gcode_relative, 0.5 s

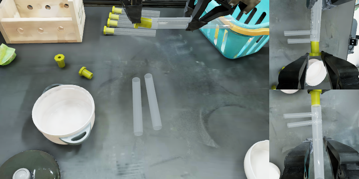R 77 -100 188, 0 49 -87, 100 2 1, 19. L 78 -3 194, -42 -35 -84, -87 -12 48, 21. Camera -266 1 426, 62 -2 -78, 0 -100 2

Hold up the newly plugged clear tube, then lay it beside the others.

T1 G91 G1 X0.0 Y-0.1 Z0.0 A0.0 B0.0 C0.0 S0.0
T2 G91 G1 X1.3 Y-4.9 Z2.8 A-0.4 B-0.4 C0.0 S0.0
